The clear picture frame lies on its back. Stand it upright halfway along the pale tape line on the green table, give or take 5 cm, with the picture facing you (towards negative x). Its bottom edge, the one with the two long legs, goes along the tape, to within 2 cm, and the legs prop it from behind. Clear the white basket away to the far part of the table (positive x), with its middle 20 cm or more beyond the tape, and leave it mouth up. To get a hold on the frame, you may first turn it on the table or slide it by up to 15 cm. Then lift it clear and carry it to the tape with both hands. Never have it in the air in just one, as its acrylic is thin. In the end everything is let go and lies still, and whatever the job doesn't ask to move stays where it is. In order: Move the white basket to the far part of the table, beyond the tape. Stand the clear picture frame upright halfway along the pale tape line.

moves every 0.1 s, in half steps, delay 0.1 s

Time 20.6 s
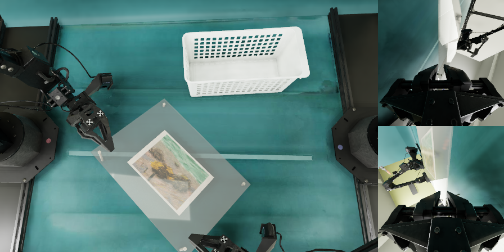C573 R500659230421535550512589456012 L450658281563539433547412493011

R519448507534484495490 L499426484521500477490
R524446510541480494490 L501424480527500473490
R525444508544476493490 L502430479527502473490
R529444510546476494490 L504436479528504476491
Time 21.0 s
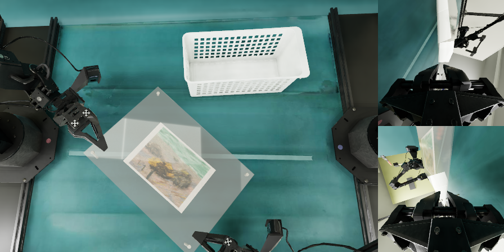C573 R503654232418529550519595476012 L450646279569540440537409482009

R528444515545474496490 L506440483528504476492
R531448518545474496490 L506446483530504477492
R532448521543472495490 L507450486532504476492
R532450525543472495490 L509456487532504476493
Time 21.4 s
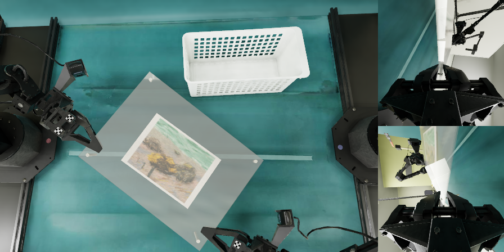C573 R508650236413522544526596504011 L451637277575541448526409467008

R533452528540474496490 L512460490533506479493
R535458533540474496490 L512466490532506481493
R534462538541474494490 L514468494532506481493
R536468543541472494491 L519472498535506480494
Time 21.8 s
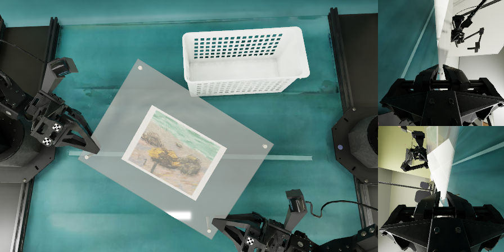C573 R514645243408517534529590533009 L452632276579541455516415450007

R536470543541472494491 L521476499537506481494
R537476546539472493492 L521482502537504481494
R535478550540474492492 L523482503537504481494
R534484551540474492493 L524490506536504483494
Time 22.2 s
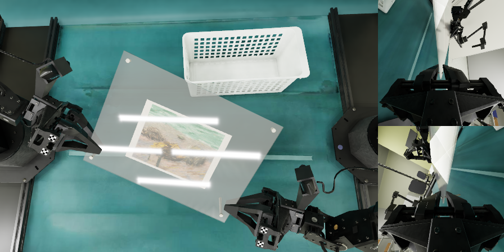C573 R520644251404518522527578556006 L454631276583542463507426433006

R533488553539474491494 L524496506535504484495
R532494555539474491494 L525504508534502486495
R533500558537474490495 L525512508533502488495
R532502559537474490495 L525522508533500488496
